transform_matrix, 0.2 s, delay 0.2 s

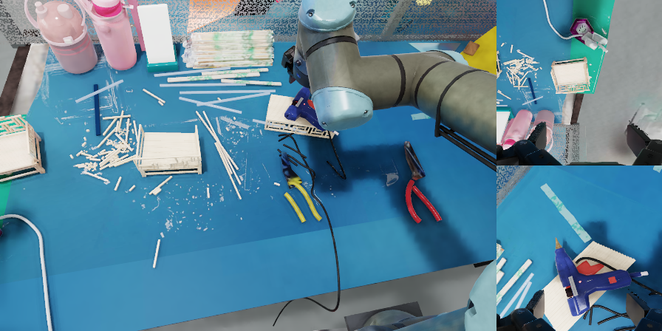R 530 -286 138, 23 -21 -95, -87 -49 -10, 88. L 372 418 420, 50 -1 -86, 0 100 -1, 88. Camera 90 -11 745, 42 -16 -89, -19 -98 9
right matrix: 0.442 -0.868 0.227 0.530 -0.847 -0.487 -0.214 -0.286 0.296 -0.097 -0.950 0.138; gripper: 0.088
left matrix: -0.865 -0.003 0.502 0.372 -0.009 1.000 -0.011 0.418 -0.502 -0.014 -0.865 0.420; gripper: 0.088

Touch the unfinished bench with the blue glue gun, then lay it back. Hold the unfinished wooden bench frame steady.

right matrix: 0.635 -0.736 0.234 0.529 -0.693 -0.676 -0.250 -0.254 0.342 -0.003 -0.940 0.101
